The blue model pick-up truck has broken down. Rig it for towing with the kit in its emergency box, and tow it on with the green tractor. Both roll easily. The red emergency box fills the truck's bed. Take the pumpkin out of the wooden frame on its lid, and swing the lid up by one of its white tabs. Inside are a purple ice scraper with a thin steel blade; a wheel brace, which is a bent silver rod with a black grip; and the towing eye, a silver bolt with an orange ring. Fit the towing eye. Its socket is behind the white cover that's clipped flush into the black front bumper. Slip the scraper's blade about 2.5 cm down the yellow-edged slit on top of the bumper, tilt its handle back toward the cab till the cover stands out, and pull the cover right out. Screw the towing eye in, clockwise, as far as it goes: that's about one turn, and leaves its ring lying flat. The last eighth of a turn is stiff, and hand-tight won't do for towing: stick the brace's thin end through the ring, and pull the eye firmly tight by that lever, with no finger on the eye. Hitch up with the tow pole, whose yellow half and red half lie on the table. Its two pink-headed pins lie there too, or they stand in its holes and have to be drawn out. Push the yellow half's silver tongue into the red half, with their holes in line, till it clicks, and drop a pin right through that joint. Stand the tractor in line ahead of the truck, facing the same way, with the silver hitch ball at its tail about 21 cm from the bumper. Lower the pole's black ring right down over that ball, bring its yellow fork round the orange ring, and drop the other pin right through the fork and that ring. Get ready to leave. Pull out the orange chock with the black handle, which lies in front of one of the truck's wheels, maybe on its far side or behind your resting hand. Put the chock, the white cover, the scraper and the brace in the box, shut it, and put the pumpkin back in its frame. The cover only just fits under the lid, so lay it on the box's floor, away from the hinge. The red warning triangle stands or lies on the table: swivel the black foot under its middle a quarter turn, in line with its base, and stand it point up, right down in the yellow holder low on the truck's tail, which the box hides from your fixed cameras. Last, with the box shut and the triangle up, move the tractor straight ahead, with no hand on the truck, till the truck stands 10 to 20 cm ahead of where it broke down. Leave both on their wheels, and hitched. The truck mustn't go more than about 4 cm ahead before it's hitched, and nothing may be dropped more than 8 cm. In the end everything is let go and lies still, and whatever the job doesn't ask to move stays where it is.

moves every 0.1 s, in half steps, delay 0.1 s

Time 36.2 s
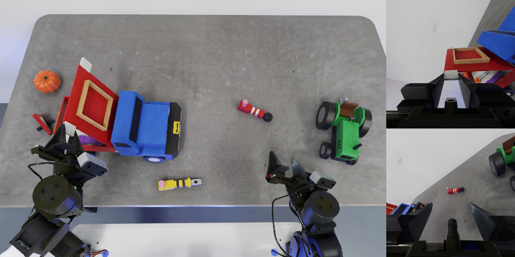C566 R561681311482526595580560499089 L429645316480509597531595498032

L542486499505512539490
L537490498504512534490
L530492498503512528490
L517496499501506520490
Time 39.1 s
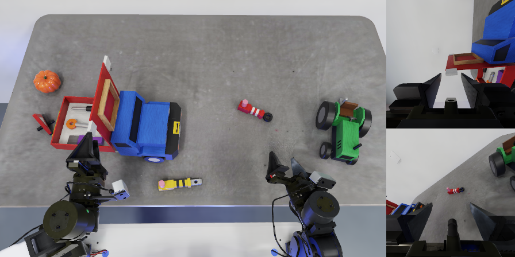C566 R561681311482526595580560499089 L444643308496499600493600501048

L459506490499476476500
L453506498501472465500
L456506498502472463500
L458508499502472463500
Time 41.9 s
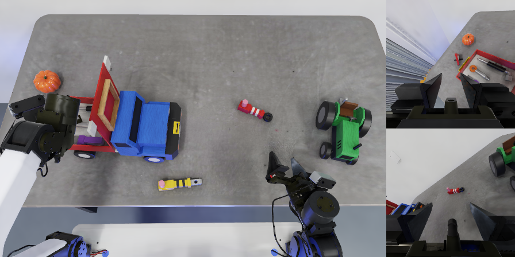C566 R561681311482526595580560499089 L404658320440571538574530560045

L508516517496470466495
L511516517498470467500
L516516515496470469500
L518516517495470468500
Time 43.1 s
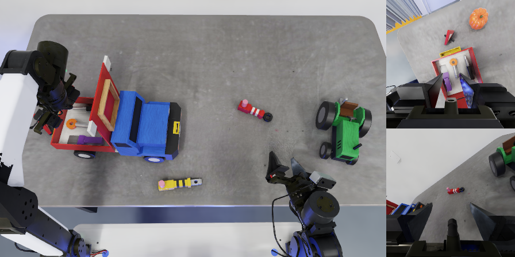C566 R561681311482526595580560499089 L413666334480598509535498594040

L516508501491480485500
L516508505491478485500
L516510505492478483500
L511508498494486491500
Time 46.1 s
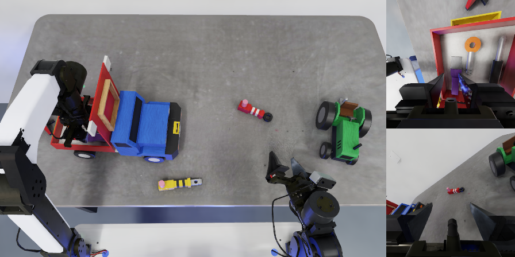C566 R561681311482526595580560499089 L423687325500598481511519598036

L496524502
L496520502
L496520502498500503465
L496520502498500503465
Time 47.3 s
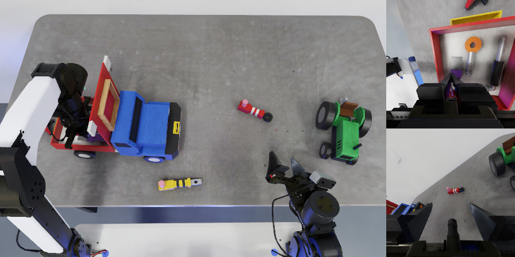C566 R561681311482526595580560499089 L423685325499599483512517598000

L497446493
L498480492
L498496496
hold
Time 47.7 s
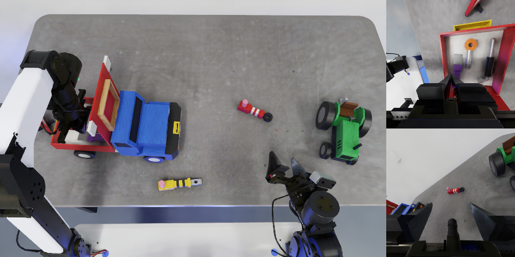C566 R561681311482526595580560499089 L423677325499598482512518598000

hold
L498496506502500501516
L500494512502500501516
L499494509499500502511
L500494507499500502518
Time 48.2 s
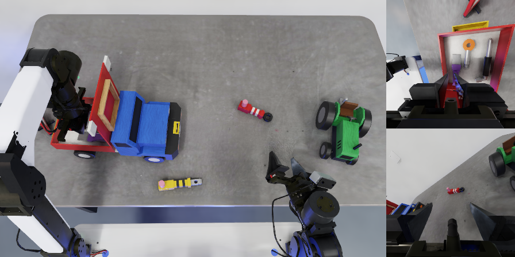C566 R561681311482526595580560499089 L423676326499599483512517598015

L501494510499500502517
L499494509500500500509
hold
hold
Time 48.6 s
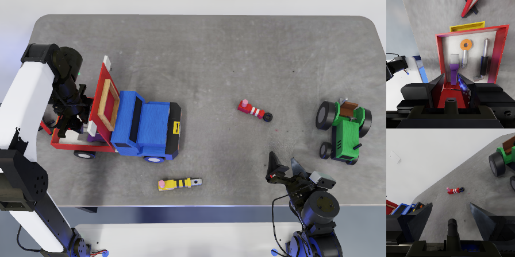C566 R561681311482526595580560499089 L423675327499598482512518598033

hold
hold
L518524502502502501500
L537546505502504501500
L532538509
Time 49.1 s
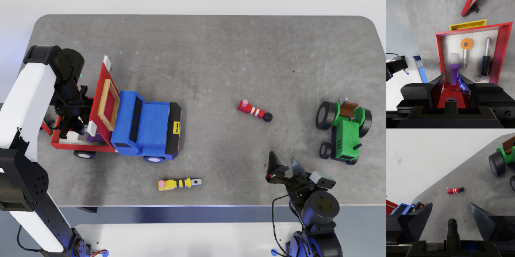C566 R561681311482526595580560499089 L425678327498598482513518597033

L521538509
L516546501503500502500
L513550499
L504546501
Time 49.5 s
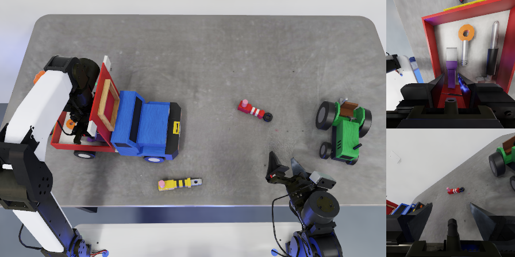C566 R561681311482526595580560499089 L430687327498598482515518597033

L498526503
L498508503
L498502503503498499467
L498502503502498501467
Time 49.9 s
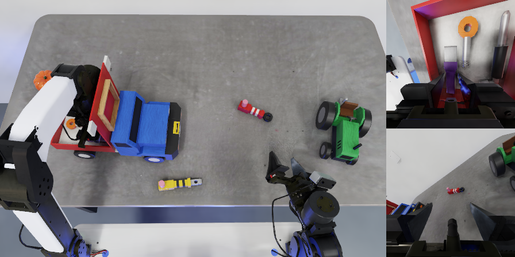C566 R561681311482526595580560499089 L430691327497598483515517597027

L499502502502498501479
L499502502502498501479
L499500502500500500479
L499476502
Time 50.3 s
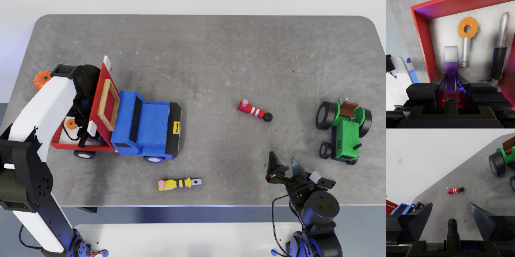C566 R561681311482526595580560499089 L430691327497599483514517598022

L500450500
L499426497
L500416493
L499446490
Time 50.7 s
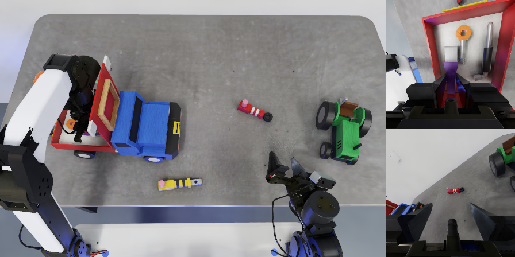C566 R561681311482526595580560499089 L430681329497599485514516598022

L500480488
L500496493
L499496497
L501498498
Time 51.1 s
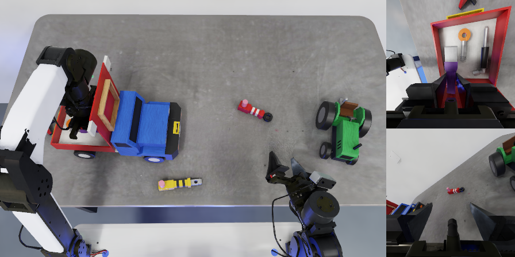C566 R561681311482526595580560499089 L430677328497599484514517598022

L501498498
hold
hold
hold
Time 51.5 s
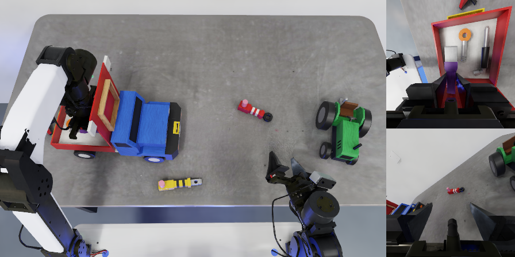C566 R561681311482526595580560499089 L430677327497599483514517598022

hold
R493490503493500507500 L487474494511498495490
R489480505485498516500 L476448489520496492490
R486470507482498520500 L468430486525494490490
R488480504490498515500 L482460491516496494490
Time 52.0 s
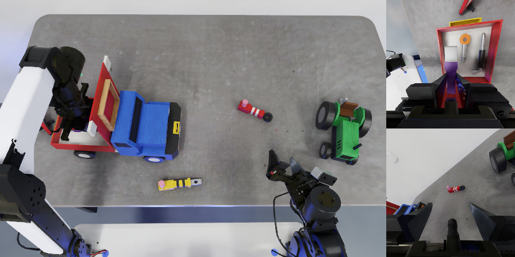C566 R560679311480532593577564494089 L426670326500600492512508599022

R488484504487498516493 L487462491515498491490
R485480505481498518493 L485448490520498487490
R482474505480498520500 L478434490527498489490
R483476503479498522495 L490430493528502487490
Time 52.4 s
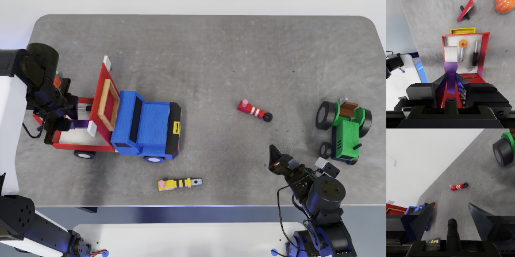C566 R558675312476539589570571489083 L422660324506600504509495599022

R482476505475498524495 L501428496529504485490
R483478503479498522500 L505438496525504488490
R483478503479498522500 L517440499526508486490
R482476502476498522500 L529436503527510484490
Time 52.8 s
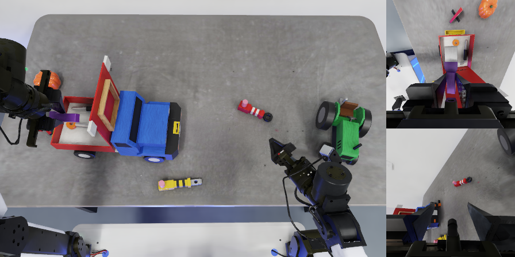C566 R555670313469547583560577479078 L422648323514597520509478597022

R484480502480498520500 L527444503524510485490
R484482502480498520492 L537448505522512485490
R483478503476498522492 L549448508523514484490
R483476503479498522500 L551448510523514484490
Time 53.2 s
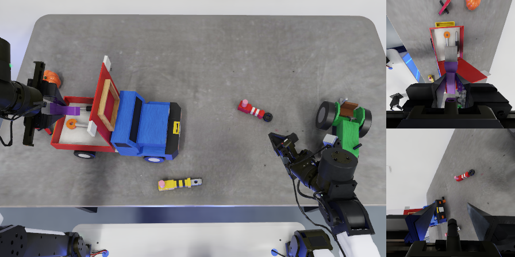C566 R552665314461553576550581469073 L428638323524592532513464593022

R484480502480498520500 L557452511519512482490
R484480502480498520500 L565458514519512479490
R483476503479498522500 L571458516517514478490
R482476502477498521492 L574462515517514478490
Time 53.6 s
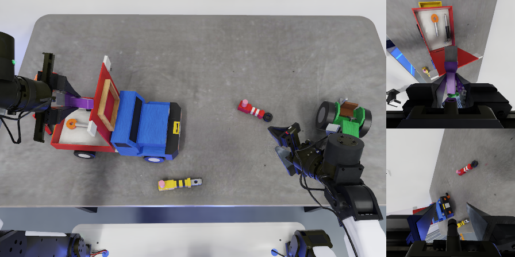C566 R549660315453556568540582459071 L439630324537585538516454587022

R482476502477498521492 L578468515514514475490
R484478502477498521500 L578472515511512476490
R490488501484498513500 L551480514508508484490
R488486500486498515500 L552486512507508483490
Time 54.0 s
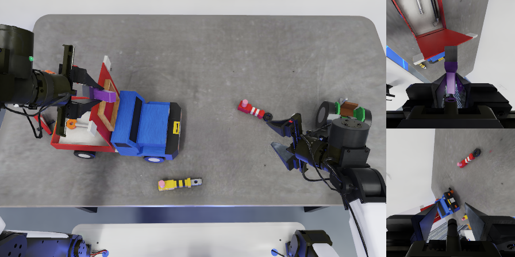C566 R546655316446559560530580449063 L453625326550577539516447583022

R484480502482498517500 L568488513507510478490
R483476503480498520500 L582486513508512474490
R490486501484500513500 L554484512508508481490
R488486500484500513492 L553488511506508480490
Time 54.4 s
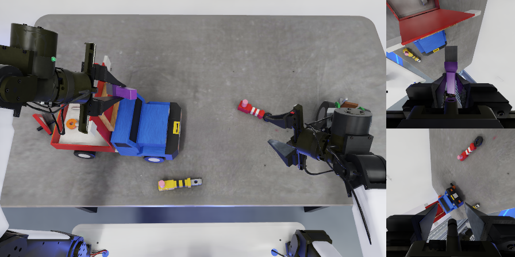C566 R544652317439559554523578441063 L465625327561571537515444582022

R487480501481498518492 L568496509504510476490
R483476503479498522500 L583496509501512472490
R488486500484498513500 L556490510504508479490
R488484500484498513500 L554494509504506479490
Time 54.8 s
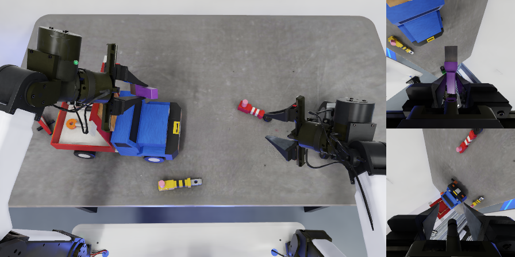C566 R542648318433557547516573434056 L476626328570563532513444582022

R486480503481498518500 L568504506502508475490
R483476503477498521500 L580504505501512469490
R488484500484500513500 L552492505503508478490
R488484500484500513493 L552494505504508479490
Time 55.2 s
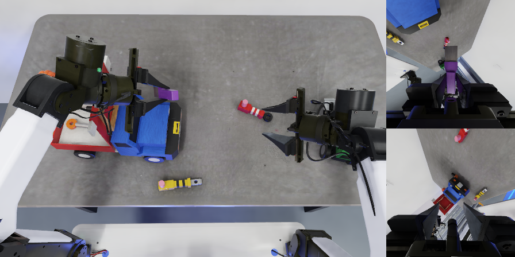C566 R539644319427555541510567426056 L488629329579554528510444582022

R487478501481498518493 L563506503502512475490
R483474503477498521500 L578512501500514471490
R483476501476498522495 L577510503499514468490
R483476501476498522495 L575510502499514468490
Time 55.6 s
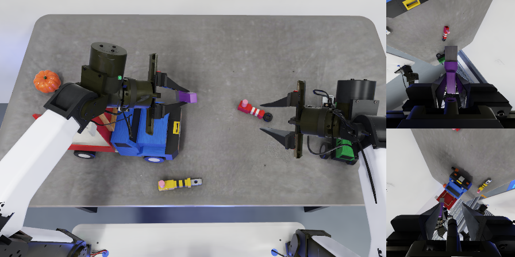C566 R537640320421551534503560420048 L500634329587545521507446584022

R482474502476498522500 L575510499499514468490
R490484501483498515500 L547498497503510478490
R496494499490500508500 L545500496504510479490
R497500498493500503500 L555510496502514475490
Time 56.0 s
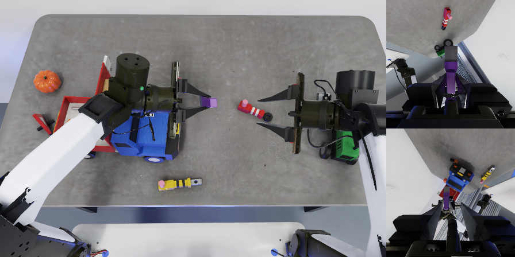C566 R535636321416546529498551414045 L511638329593533515505447585022

L565520492500518474490
L544504495502514479490
L534496496503510481490
L533498493502510482490
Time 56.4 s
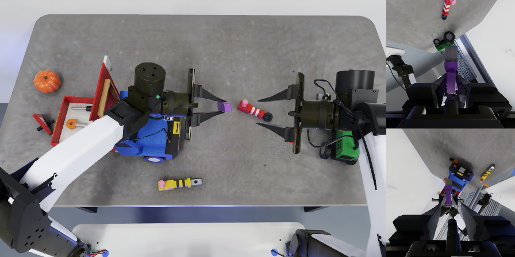C566 R535636320416546528498550413045 L521644329597522508505449586022

L533504490503510485490
L526500493502510487490
L519496496503508488490
L518496495502508489490
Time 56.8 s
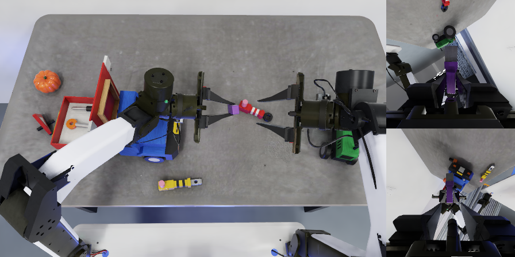C566 R535636320415546528498549413045 L526646328599516503505450586022

L516496494504508491490
L514496493504506491490
L514494493504506491490
L513496494504506491490
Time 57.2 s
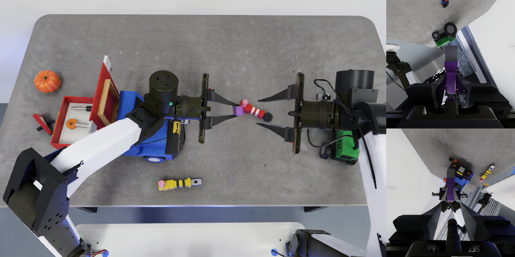C566 R535636320415546528498549413045 L529648328599512501505450587022

L508496496504506493490
L503492495504504493490
L502490494503504495490
L500490493505504496490
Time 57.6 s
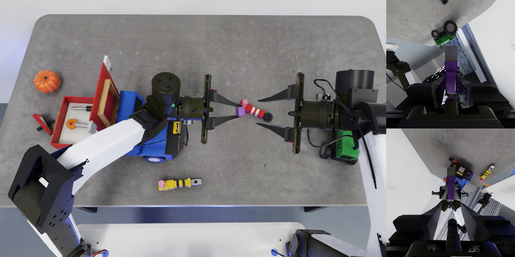C566 R535636320415546528498549413045 L531648328599510500505450587022

L499492494504504498490
L501492496504504498490
L501492496
L499494497
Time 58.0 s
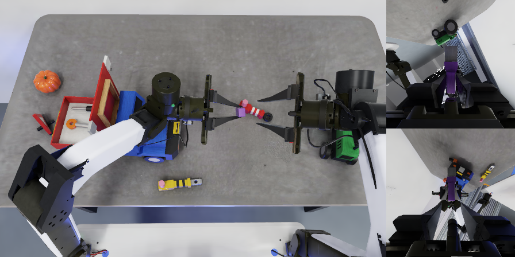C566 R535636320415546528498549413045 L531648327599510499506450587022

L500494500
L500496500
hold
hold
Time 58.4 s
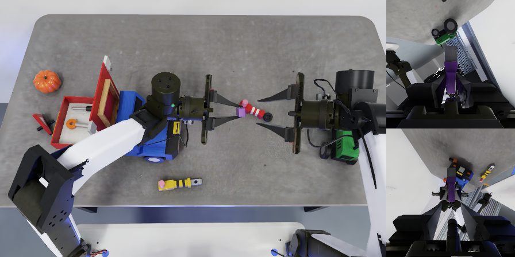C566 R535636320415546528498549413045 L531648327600510498506449586022

hold
R485510505503490499500
R472518510504482498500
R475518510504484498500
R480512508506492499500
R481508507506496499500
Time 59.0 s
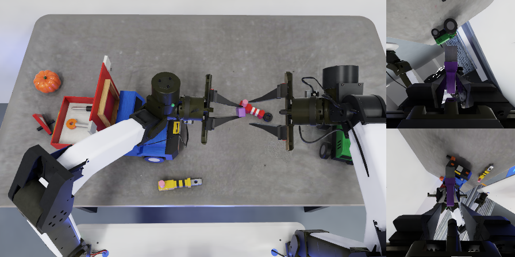C566 R530639321414546521505549413045 L531647327600509498506449586022

R481512507
R488512507
R492510509
R490508508
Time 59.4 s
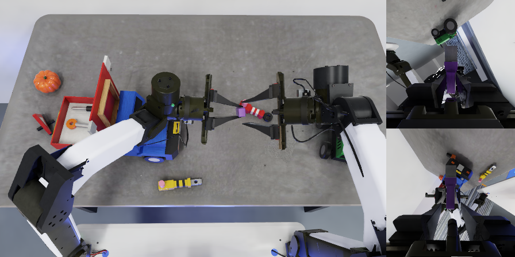C566 R527640322413545519507550414045 L531647327600509498506449586022

R488510507
R488512507
R491510506
R497506505
